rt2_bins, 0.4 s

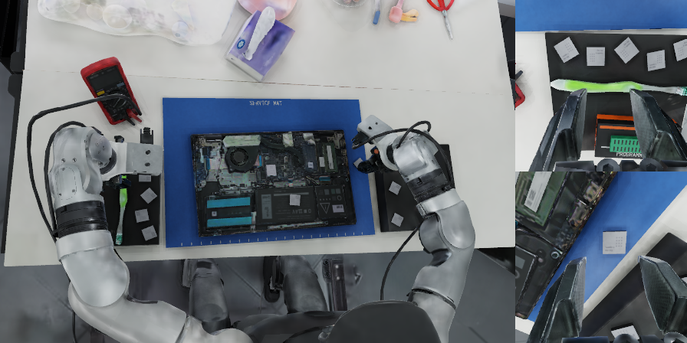R 341 -215 49, 5 8 -100, 61 -79 -3, 40. L 295 289 125, -2 -25 -97, -100 0 2, 34. Camera 150 200 858, 20 -20 -96, -3 -98 19

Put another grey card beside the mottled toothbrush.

0 130 130 119 128 128 126 134 128 128 128 128 128 128 151
